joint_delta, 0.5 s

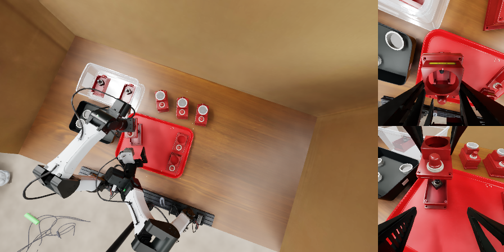R joints 72 106 58 0 40 32, 233 134 87, 75 29 -59, 39 -92 4, 92. L joints -8 105 88 -72 -1 -31, 341 194 130, 1 0 -100, 36 -93 1, 56. Camera 365 -132 944, 10 4 -99, 34 -94 0

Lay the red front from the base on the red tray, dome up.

R405344383533431432501 L501500503499500502489
